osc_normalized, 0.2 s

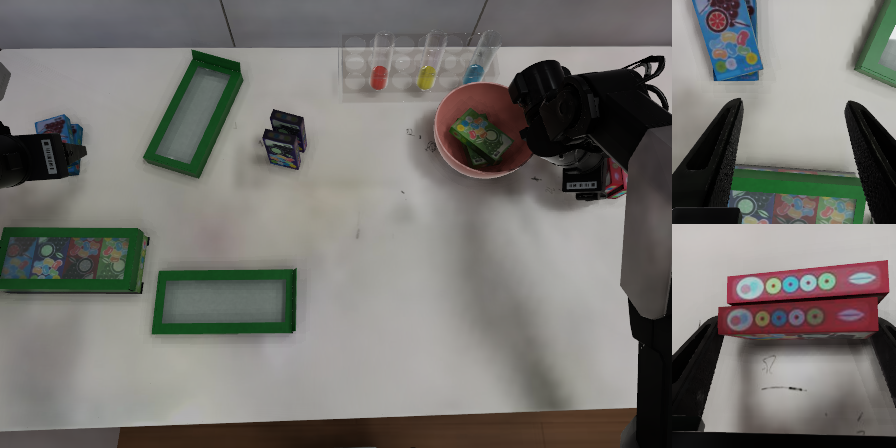R 459 -386 30, 12 -73 -67, -96 9 -27, 88. L 449 372 115, 53 2 -85, 5 -100 0, 65. Camera 183 14 622, 30 -1 -95, -2 -100 0

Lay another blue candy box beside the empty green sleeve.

[0.000, 0.000, 0.000, 0.000, 0.000, 0.000, -0.69, 0.144, 0.160, -0.042, 0.004, 0.012, 0.244, -0.27]
